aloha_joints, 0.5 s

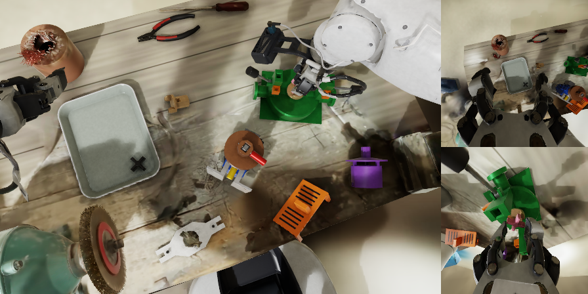R joints 37 -77 -53 -59 42 -17 67, 546 -171 81, 6 5 -100, 70 -72 0, 37. L joints -29 -33 -6 -89 -4 21 -69, 574 279 331, 69 -15 -70, -21 -98 0, 88. Camera 344 107 703, 19 -11 -98, -31 -95 4
[-0.510, -0.575, -0.111, -1.555, -0.066, 0.364, -1.206, 0.73, 0.642, -1.351, -0.925, -1.034, 0.732, -0.296, 1.177, 0.31]

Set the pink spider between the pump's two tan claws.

[-0.510, -0.575, -0.111, -1.555, -0.066, 0.364, -1.206, 0.73, 0.624, -1.349, -0.933, -1.040, 0.721, -0.292, 1.152, 0.22]
